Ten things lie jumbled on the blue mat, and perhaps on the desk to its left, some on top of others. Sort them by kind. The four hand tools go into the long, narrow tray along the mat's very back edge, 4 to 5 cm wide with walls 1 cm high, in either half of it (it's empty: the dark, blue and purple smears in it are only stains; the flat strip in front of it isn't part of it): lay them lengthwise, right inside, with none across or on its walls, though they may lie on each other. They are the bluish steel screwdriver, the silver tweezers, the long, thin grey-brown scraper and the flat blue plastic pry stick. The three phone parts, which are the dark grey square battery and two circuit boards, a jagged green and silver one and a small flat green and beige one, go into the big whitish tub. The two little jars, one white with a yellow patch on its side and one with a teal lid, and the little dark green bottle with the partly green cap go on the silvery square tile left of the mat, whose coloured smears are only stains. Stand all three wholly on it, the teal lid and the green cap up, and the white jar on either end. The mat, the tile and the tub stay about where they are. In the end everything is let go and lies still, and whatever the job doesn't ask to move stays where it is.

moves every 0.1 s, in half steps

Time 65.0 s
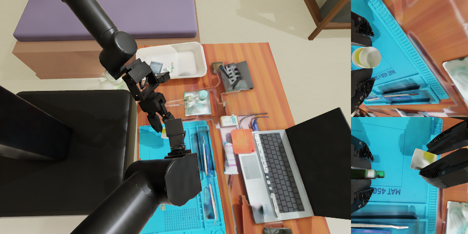C567 R500672282496596527599500516017e455553221 L493670305537577448580445475037e421564381

L526500526526518474490
L526500528526518476490
L526498526526516476490
L526498528528516476490
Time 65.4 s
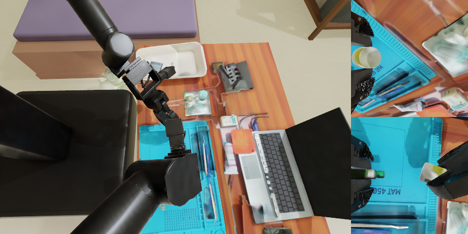C567 R500672282496596527599500516017e455553221 L498670311545579459565439455037e422563383

L524498524528518478490
L526500526528518478490
L528500528528516478490e503502492
L526504530530516480490e503502490
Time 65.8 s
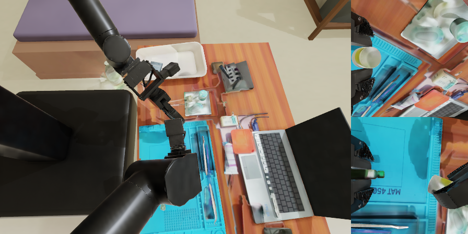C567 R500672282496596527599500516017e455553221 L504670317554578468549441436037e424563382

L524502528529514482490
L524502528531516482490
L526500524531516480490
L528500526531516482490
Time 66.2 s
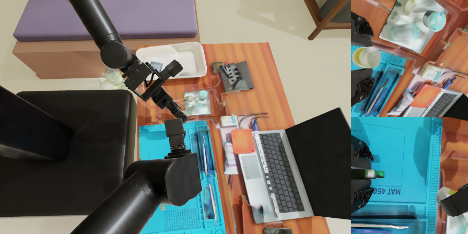C567 R500672282496596527599500516017e455553221 L509670322561576479533452419037e426563381

L526502526531516482490
L528500528533516482490
L524502526533516484490
L526502524533516484490
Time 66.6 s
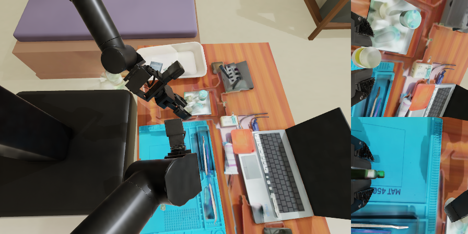C567 R500672282496596527599500516017e455553221 L514670328568572490519469407037e429563378

L528502526533514484490
L528502526535514486490
L528504526535514486490
L528508524527510490490
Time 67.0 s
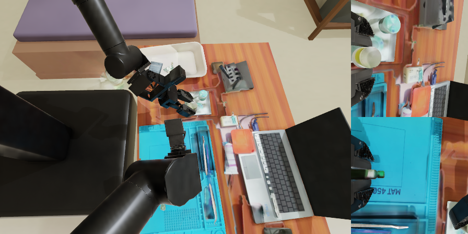C567 R500672282496596527599500516017e455553221 L520671334574567499508490401037e433563373

L523510522519508493490
L519508519514506495490
L513506513508502497490
L508510505
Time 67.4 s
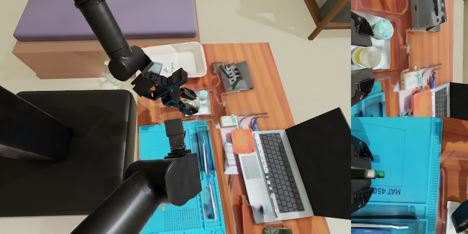C567 R500672282496596527599500516017e455553221 L523673337576565502504498400037e435564368

L504512502502502500490
L504512504
L506512506502500498490
L504512502
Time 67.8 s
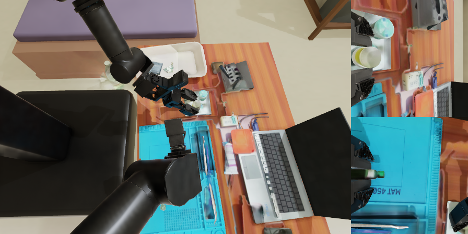C567 R500672282496596527599500516017e455553221 L524675337577564502503499400037e436564364

L500514502
L498510502502498502514
L496506504
L498504502500500502514
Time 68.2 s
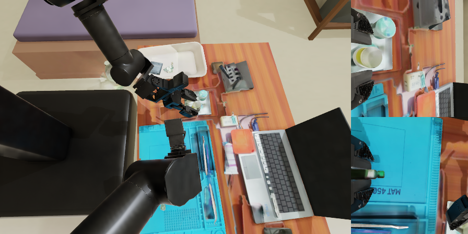C567 R500672282496596527599500516017e455553221 L524676337577564503503500400046e436564360

L500502502500500500508
L500500504
hold
hold
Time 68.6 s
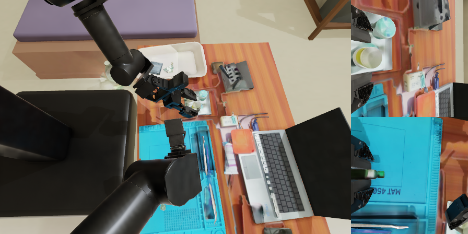C567 R500672282496596527599500516017e455553221 L524676337577564503504500400052e436564361

hold
hold
L490488501
L482474501
R493502514500502500490 L472456500
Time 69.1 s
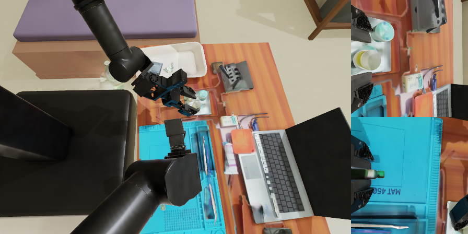C567 R500672281496596527599500516017e455554221 L522672338577564504505501400052e435564369

R486504529500504500490 L466444500
R476506552500506500490 L459450509498502502500
R473506562500508500490 L453464519
R471508564502508500490 L446472524500502504500
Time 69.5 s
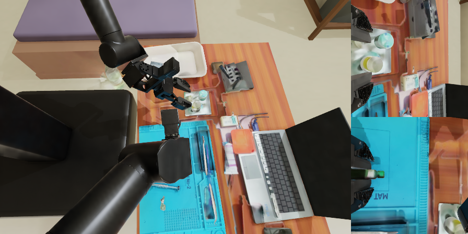C567 R496673291497596527599500511017e453556226 L515663342576565503504500400052e431560386

R471510562502508500490 L444474526
R474514554500508500490 L450476524500500504500
R477514544500508502490 L454480521
R482514533500506502490 L465484516
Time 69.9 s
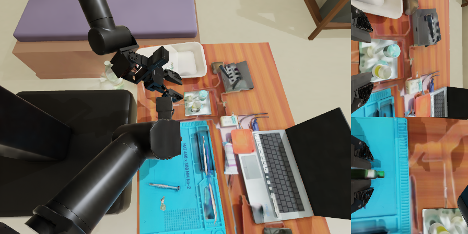C567 R491676301498596528600500506017e451559234 L507658347575566504505500400052e427556395

R491516519 L469488514500502504500
R495516512 L473490510
R498514506500502498490 L479492509e479494517
R498512506 L481496507e479496511
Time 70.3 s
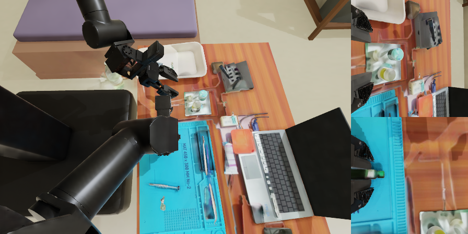C567 R490678303499596527600500504017e450560238 L502656349574567503504500400052e424553400

R495510508 L483494507
R500506506 L490494505
R500510502 L496498500
R500514500 L498500500
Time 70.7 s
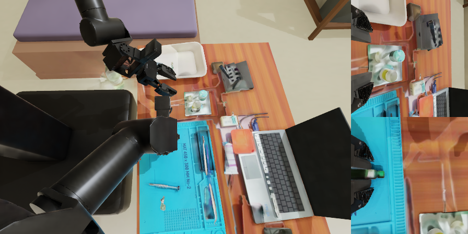C567 R489680304499596528600500504017e450560239 L501655350574567503504500400052e423553401

R500512502
R500508502500500500514
R500504502500500500514
R500502502500500500511
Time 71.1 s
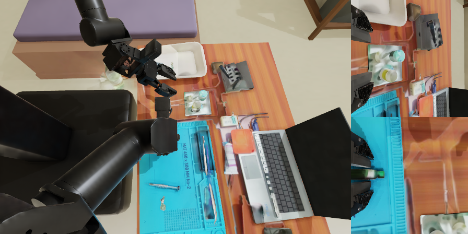C567 R489682304499596527600500504026e450560241 L501655350574567503504500400052e423553401

R502500502500500500505
hold
hold
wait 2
R500480498
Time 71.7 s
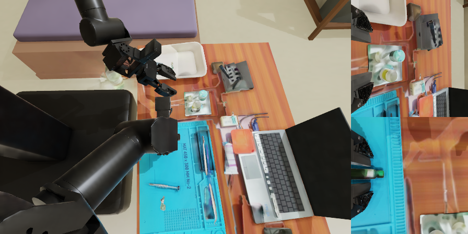C567 R489681304499596527600500504029e450560240 L501655350574567503504500400052e423553401

R500460496
R500454478498500500500 L495506486490496503500
R501458462496500500500 L492510471479490509500
R500476440492500499500 L494510468473486512500
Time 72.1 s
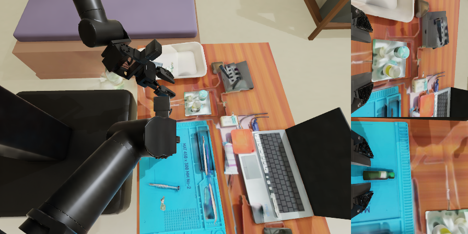C567 R489674298499597525600501503029e450559231 L499657346571570499508491401052e422553400

R501488434490500499500 L500506470469484514500
R497494430490498499500 L500506474469484514495
R497496430490498499500 L498506474469482516495
R497498428490500499500 L498506474469482516494
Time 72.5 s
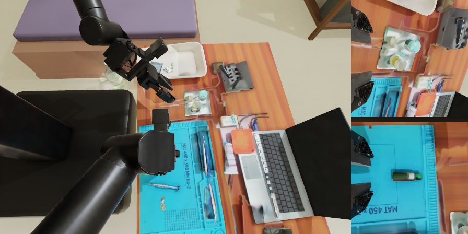C567 R489673283499598518600500504029e450557222 L498659341563577491522471407048e421554400

R497496430490500499500 L500506472469482516500
R497498426490500499505 L498508474471482518500
R495498427490500499505 L498506472471482518500
R495498425490500499505 L500506472473482518495
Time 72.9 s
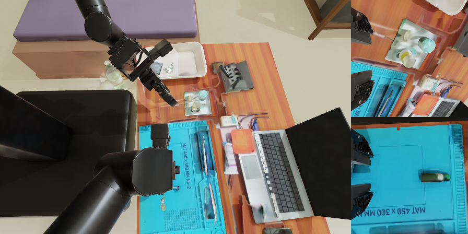C567 R489672269500599511600500503033e449554214 L497660335555582481538456418045e421554399

R493498427490500499500 L498506472472480520495
R493498425490500499500 L498506472472480520495e491510487
R495498427490500501500 L500506472474480520500e491510487
R495500427490500501500 L498508474474480520500
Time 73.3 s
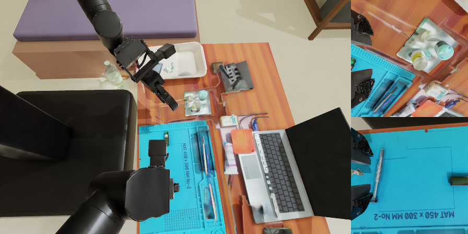C567 R488672254500600504600500503034e447551207 L496662329545585472555449434041e420556397

R497498428490498499500 L500508474474480520500
R497498432494498500500 L500508476476480522495
R496498438 L500506474476480522495
R498498466 L500506474476480522495
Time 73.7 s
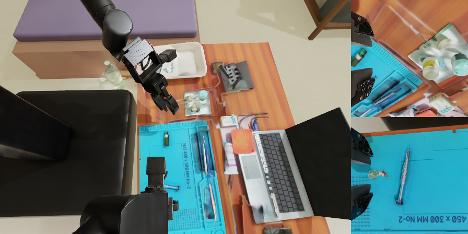C567 R488672241500600500600500504034e446548201 L494664324536586463572449452037e421557395

R499498490 L500508476476480524500
R500500506 L500508476478480525500
L504506476480480525500
L504504472480480525500
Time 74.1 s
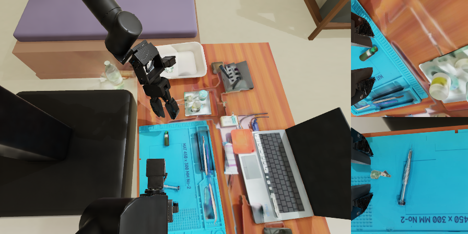C567 R487672241500600500600500504034e446548201 L492666318525585454586458470035e422559391

L504506472480478527500
L504506474480480527500
L504506474482480527500
L504506474482480527500e509514463
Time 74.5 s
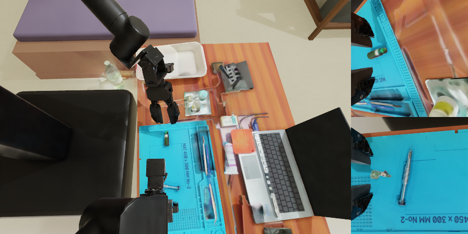C567 R487672241500600500600500504034e446548201 L491668313515583446596474487035e425561385

L504504470482480529500
L502506474484480529500
L502506476486482527500
L507502484491488515500
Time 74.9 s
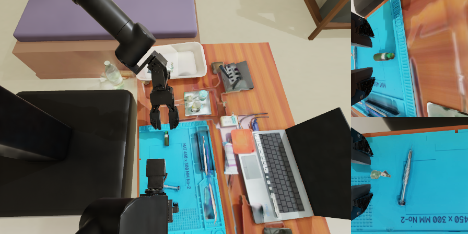C567 R487672241500600500600500504034e446548201 L490669308506579439600493501035e427564378

L507500486493494508500
L505500486496496506500
L505502484498496506500e500506476
L505502484498496504500e498506476
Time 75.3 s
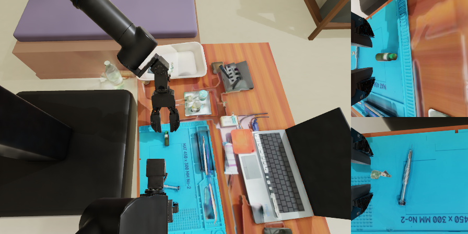C567 R487672241500600500600500504034e446548201 L490670305505578437600497504035e428564374

L501502486496496504500
L497504488498496506500
L501502490
L507498492
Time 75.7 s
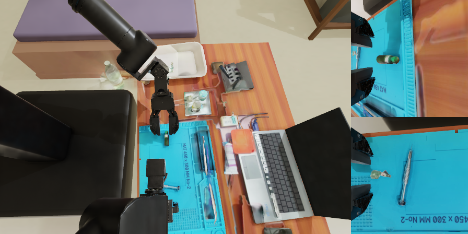C567 R487672241500600500600500504034e446548201 L489671303503577436600500505035e428565372

L508498501
L506498500
L506496500
L506496500
L504498500
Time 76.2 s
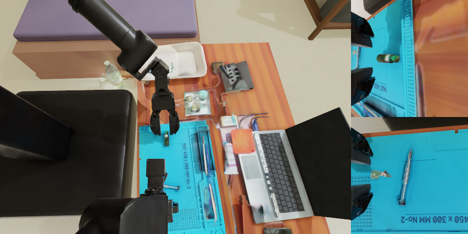C567 R487672241500600500600500504034e446548201 L490671303504577436600500506035e429565371

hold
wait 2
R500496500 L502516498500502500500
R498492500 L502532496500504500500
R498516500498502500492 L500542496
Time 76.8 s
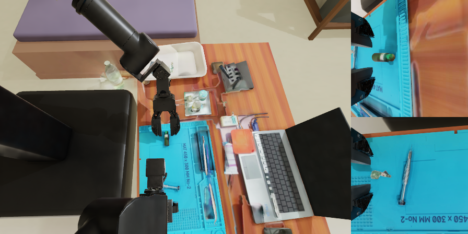C567 R488672241500600500600500504034e446548201 L491674302503576436600500505035e433564368

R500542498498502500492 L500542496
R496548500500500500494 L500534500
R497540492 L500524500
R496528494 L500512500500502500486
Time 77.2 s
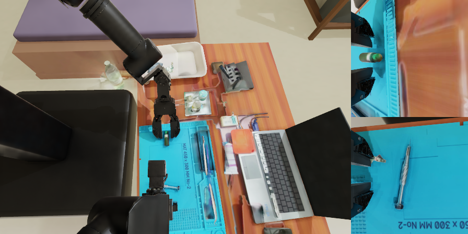C567 R488680241500600500600500504028e446551206 L490680302503576436600500505034e443561358

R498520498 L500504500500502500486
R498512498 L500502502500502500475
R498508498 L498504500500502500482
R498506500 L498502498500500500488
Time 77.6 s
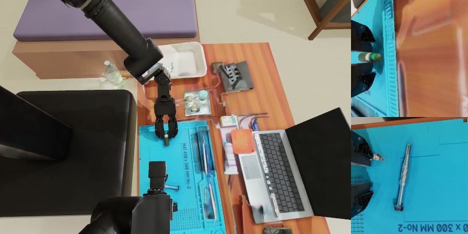C567 R488682240500600500600500503028e446552207 L491681302503577436600499504017e446560355

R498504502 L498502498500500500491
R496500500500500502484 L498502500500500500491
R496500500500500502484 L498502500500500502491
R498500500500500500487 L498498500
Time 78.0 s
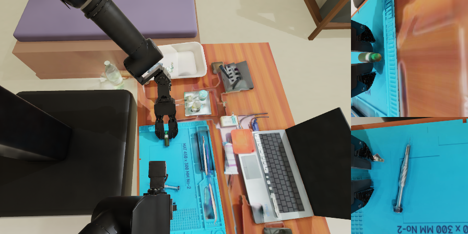C567 R487682240500600500600500503016e446552208 L491681302503577436600500505017e445561356

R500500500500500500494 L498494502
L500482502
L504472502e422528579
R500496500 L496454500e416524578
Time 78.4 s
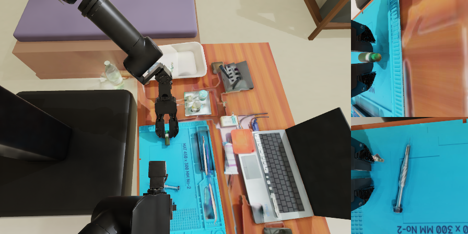C567 R487682241500600500600500503012e446552208 L491677302502577436600500504017e438563364

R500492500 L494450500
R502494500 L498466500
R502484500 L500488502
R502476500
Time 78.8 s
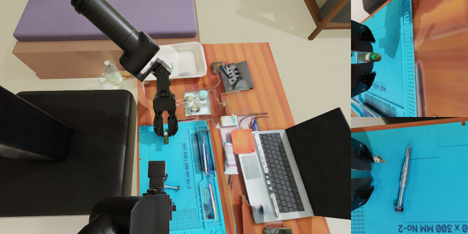C567 R487680240499600500600501503012e446552206 L490671302503577436600500504017e431565370

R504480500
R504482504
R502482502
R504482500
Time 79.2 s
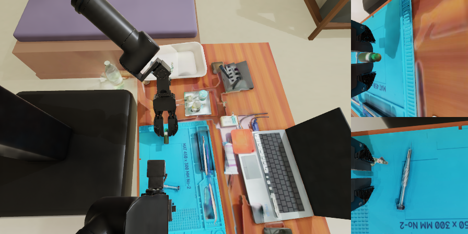C567 R487677240499600500600501503012e446550204 L491671302503577436600500504017e431565370

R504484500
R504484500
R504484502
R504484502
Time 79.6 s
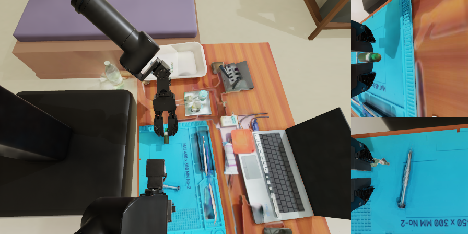C567 R487674240499600500600501503012e445549202 L491671302503577436600500504017e431565370

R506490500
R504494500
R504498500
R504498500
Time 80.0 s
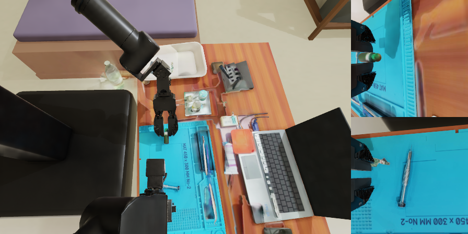C567 R487673241499600500600501503012e445548201 L491671302503577436600500504017e431565370

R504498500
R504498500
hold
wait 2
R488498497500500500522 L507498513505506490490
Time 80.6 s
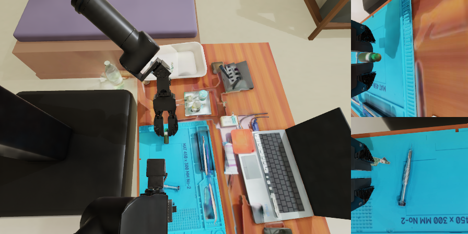C567 R487673240500600500600500503014e445548201 L491671303503577436600499504017e430565371

R476496494500502500522 L514498525507510480490
R461498491500504500518 L516498527512516473490
R455496491500506500508 L510498523514518471490
R468498496 L511496519516520469490
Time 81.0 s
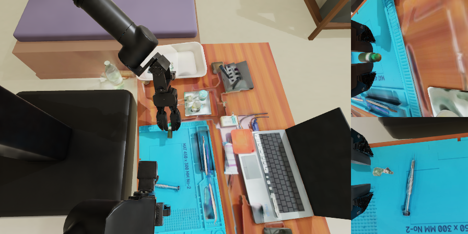C567 R481672238500600499600500500033e442548198 L495671308512581442598480493017e429564376

R488500501 L509498521516520471490
L511500521518518471490
L511500521518518471490
L509498519518520473490
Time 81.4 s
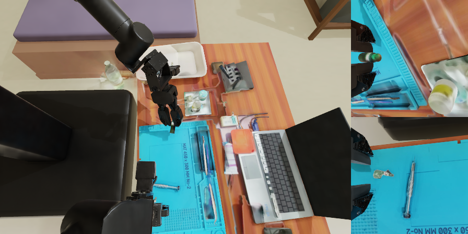C567 R480672238500600500600500500034e441547198 L498671313523584451590462477017e426563381

L511498521520520473490
L513496521520520473490
L511496519520520473490
L511498521522520474490
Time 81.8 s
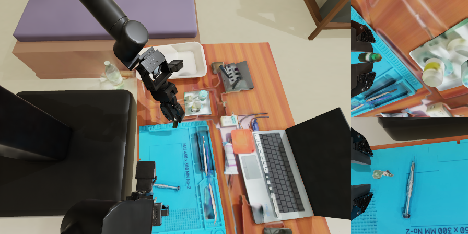C567 R480672239500600500600500500034e441547198 L501670319533585460577451459017e425562384

L509498521522520475490
L509498519522520475490
L513498519522520475490
L513496519524520476490
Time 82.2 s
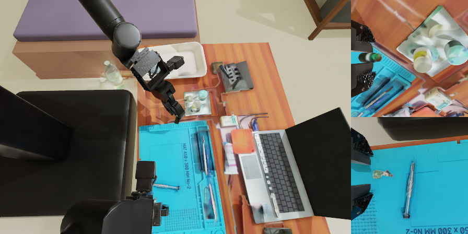C567 R480672239500600500600500500034e441548198 L503670324543585469562447441017e425561387

L517494519524520476490
L515494519524520478490
L517494519526518478490e494502498
L517496519528518478490e494504494
